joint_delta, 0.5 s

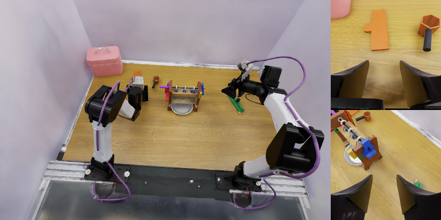R joints -9 84 64 -17 -51 -31, 397 -243 205, 62 69 -38, 75 -66 1, 51. L joints -17 117 43 58 -22 -4, 477 221 30, 96 9 -26, 8 -100 -5, 64. Camera -171 36 843, 54 2 -84, 6 -100 2

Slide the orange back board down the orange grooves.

R500500500500500500501 L508510513548467485499
